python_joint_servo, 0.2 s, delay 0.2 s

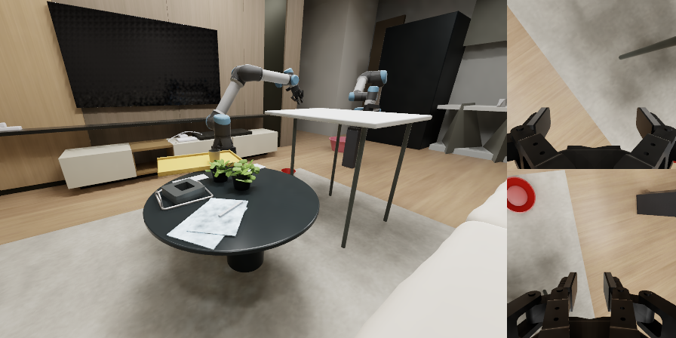R joints -92 -56 62 -123 -98 -82, -72 -19 769, 16 45 -88, 16 87 47, 27. L joints -245 -58 84 -130 -93 -30, 422 240 596, 5 -23 -97, -57 -80 16, 85. Camera 1373 -1480 838, -79 51 -34, 55 84 0
right.servo_j([-1.604, -0.978, 1.076, -2.144, -1.715, -1.437])
right.gripper.move(0.027)
left.servo_j([-4.271, -1.011, 1.469, -2.264, -1.627, -0.528])
left.gripper.move(0.085)

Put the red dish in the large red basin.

left.servo_j([-4.488, -0.723, 1.401, -2.562, -1.640, -0.774])
